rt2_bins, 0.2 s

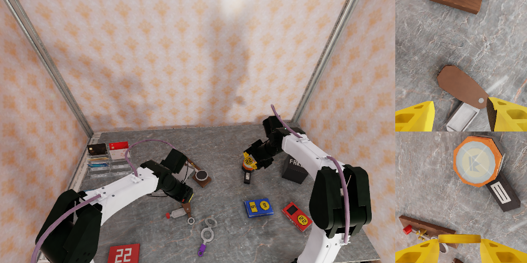R 420 -233 125, 28 35 -89, -76 -49 -43, 35. L 311 56 82, 18 -28 -94, -58 -81 13, 44. Camera -49 8 800, 69 -3 -72, -6 -100 -1

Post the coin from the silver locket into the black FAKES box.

0 129 112 131 116 117 132 174 128 128 128 128 128 128 136
